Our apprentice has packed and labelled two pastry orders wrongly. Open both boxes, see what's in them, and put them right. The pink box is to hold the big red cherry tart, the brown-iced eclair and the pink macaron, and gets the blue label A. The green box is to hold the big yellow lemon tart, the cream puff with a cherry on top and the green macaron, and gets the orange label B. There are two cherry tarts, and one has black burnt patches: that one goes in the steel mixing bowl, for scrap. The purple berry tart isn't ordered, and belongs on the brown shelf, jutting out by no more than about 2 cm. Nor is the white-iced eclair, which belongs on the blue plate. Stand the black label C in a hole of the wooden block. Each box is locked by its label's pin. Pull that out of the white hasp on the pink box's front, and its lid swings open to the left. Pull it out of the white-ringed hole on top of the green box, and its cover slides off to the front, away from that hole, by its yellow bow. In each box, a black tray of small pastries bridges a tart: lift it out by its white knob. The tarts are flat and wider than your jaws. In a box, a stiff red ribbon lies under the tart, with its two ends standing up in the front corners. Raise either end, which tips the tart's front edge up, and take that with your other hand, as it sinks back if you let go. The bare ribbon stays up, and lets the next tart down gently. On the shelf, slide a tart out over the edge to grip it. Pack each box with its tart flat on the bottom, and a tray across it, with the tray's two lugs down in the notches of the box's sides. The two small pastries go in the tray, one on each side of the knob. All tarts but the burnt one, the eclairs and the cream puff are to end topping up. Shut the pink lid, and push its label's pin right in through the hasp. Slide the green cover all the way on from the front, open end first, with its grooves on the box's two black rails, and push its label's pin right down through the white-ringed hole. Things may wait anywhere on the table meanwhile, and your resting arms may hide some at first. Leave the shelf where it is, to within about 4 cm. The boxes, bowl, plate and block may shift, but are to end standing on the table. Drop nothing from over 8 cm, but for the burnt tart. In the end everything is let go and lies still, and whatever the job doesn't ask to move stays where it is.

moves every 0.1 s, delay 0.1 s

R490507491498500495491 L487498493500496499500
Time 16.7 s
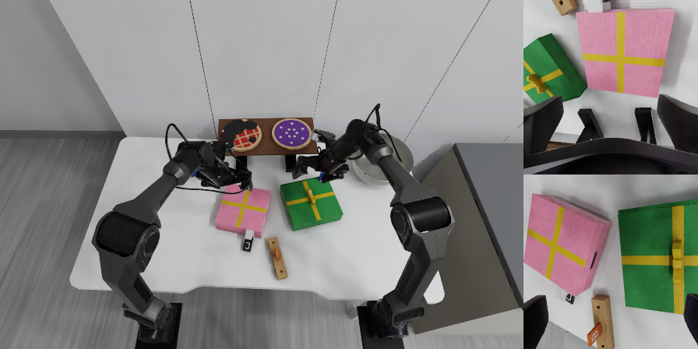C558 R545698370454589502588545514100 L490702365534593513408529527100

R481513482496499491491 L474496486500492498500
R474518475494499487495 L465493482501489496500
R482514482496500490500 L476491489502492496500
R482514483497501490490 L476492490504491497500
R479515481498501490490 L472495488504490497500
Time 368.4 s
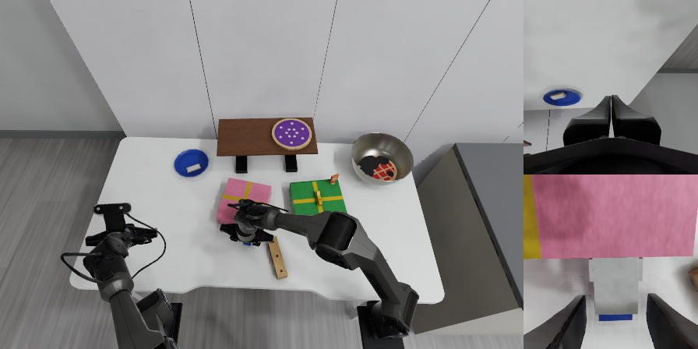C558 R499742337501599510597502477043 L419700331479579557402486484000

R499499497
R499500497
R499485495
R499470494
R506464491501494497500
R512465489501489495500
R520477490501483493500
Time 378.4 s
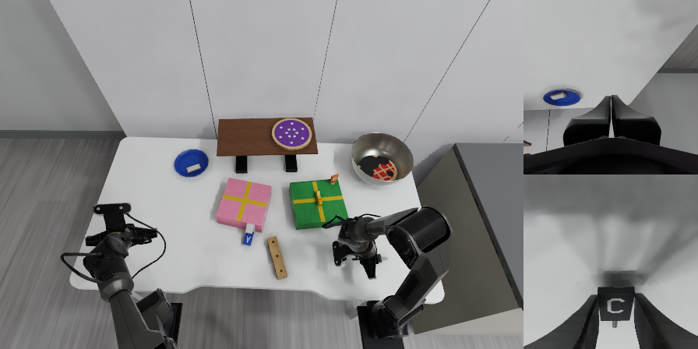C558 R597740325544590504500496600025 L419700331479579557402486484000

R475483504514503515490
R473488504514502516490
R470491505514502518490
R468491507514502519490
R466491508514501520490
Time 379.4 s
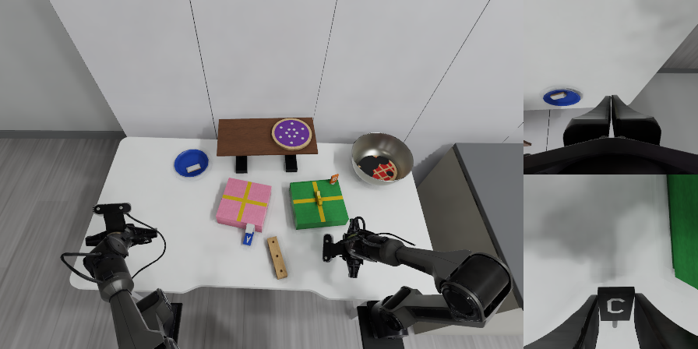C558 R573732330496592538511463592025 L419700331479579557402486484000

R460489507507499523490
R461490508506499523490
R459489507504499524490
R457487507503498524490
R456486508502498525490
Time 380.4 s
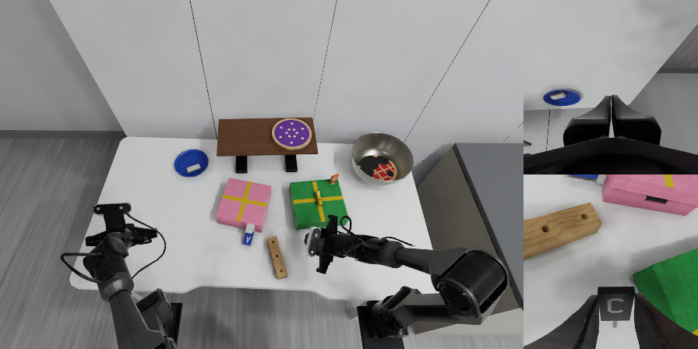C558 R544726333445572542526468591025 L419700331479579557402486484000

R459485507495497523490
R460485507494496523490
R463486508493496522490
R472489507495497516490
R476491507495498514490
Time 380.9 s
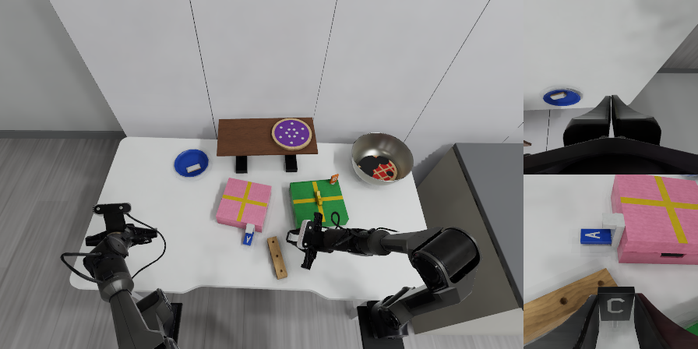C558 R530723334424557532528485595025 L419700331479579557402486484000

R479493507495498512490
R481493507495498512490
R483493506496498510490
R488493506498499508490
R491497506499500506490
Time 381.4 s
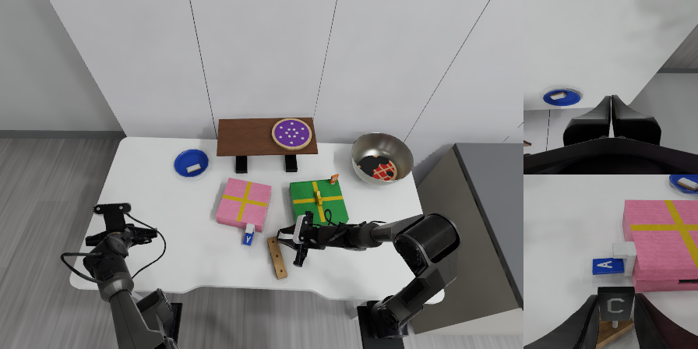C558 R523723334417549525527496596025 L419700331479579557402486484000

R493501506499500504490
R493503507499500504490
R493502508500500504490
R494500508501501504490
R495498509502501503490
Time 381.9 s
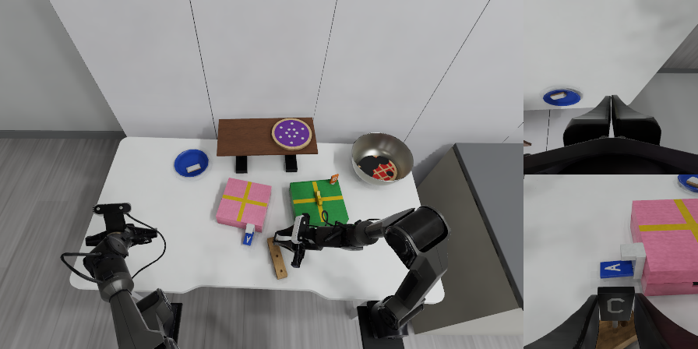C558 R521726333415547522526501597025 L419700331479579557402486484000

R496496509502501503490
R497496508502501502490
R497495508502501502490
R498496508
R498496508
R498496508
R497496508
R497496508
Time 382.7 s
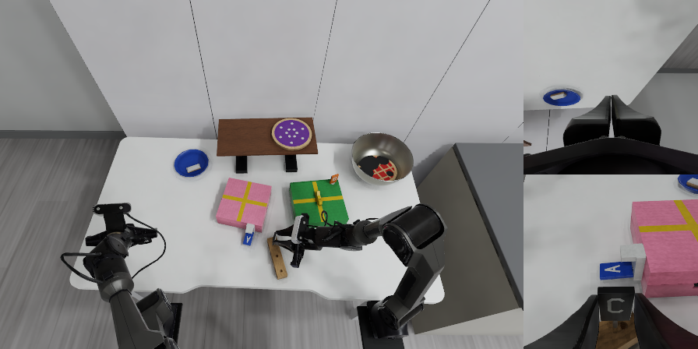C558 R521726334414547522526501597025 L419700331479579557402486484000

R498496506
R499497505
R499497505
R499497505
R499497505
R499497505
R499497504
R499498503
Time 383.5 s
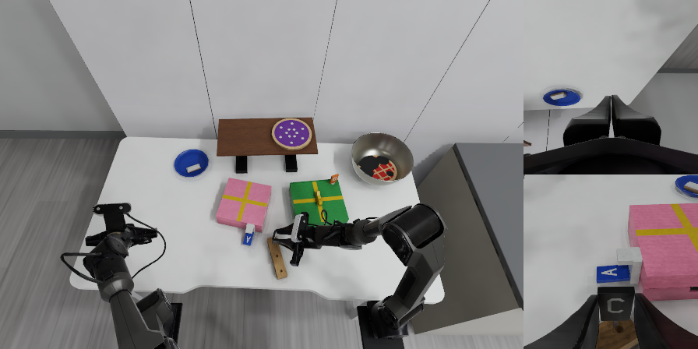C558 R521725335414546523526500597025 L419700331479579557402486484000

R499499502
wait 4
R500503501499501499490
R500507502499501498490
R500509502
R500510501
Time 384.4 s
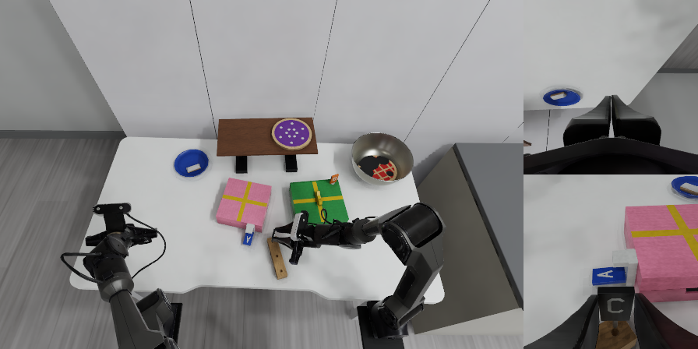C558 R521726336415546524528500596025 L419700331479579557402486484000

R500509499
R500508499
R499508499
R499507498
R500506498
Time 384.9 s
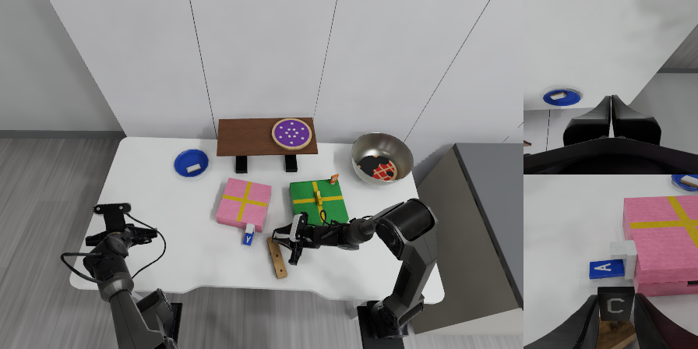C558 R521729337415547524528500596025 L419700331479579557402486484000

R500503498
R500501498
R500501498
R500501498
R500501498
R500501498
R499501497
R499500497
R500501498
R500501498
R500500498
R499501497
R499504498
R499506498
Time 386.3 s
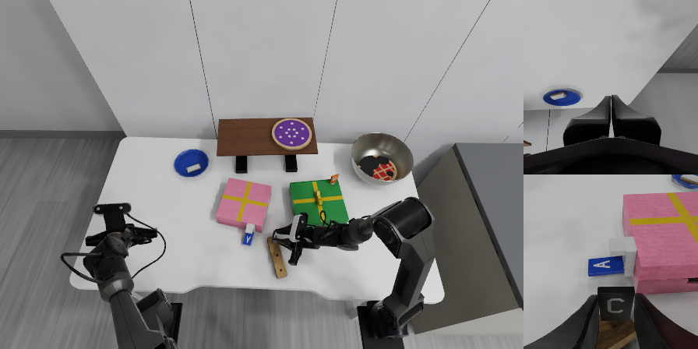C558 R521730337415547525528500596025 L419700331479579557402486484000

R500507498
R499507498
R499508498
R499508498
R499504498
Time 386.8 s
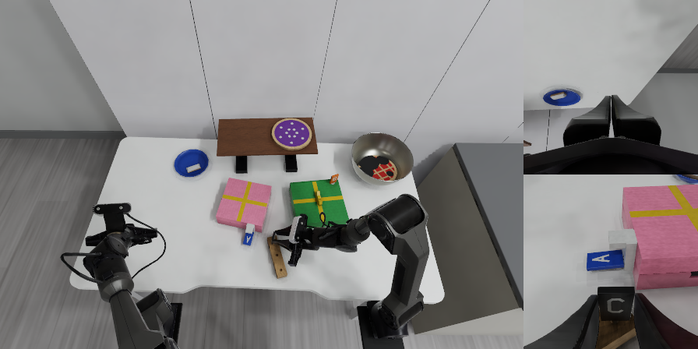C558 R521733337415547525528500596025 L419700331479579557402486484000

R499502498
R500502498
R500502498
R500502498
R500502498
R500502498
R500502498
R500502498
R500502498
R500502498
R500502498
R500501498
R500501498500500499521
R500501498499500499521
R501502498499500499516
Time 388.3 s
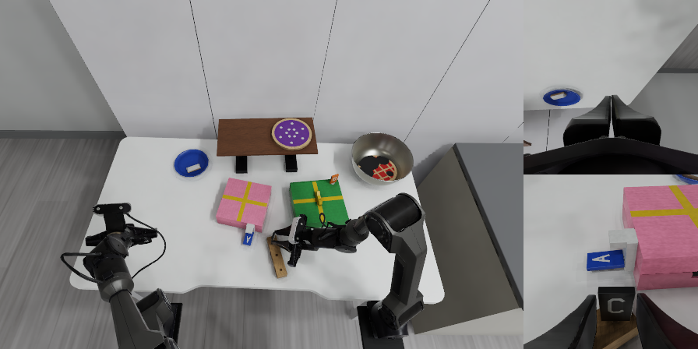C558 R520733337415546525528500596043 L419700331479579557402486484000

R502502499
R501502499
R501501499
R501501499
R512494497
R523487494
R532477490
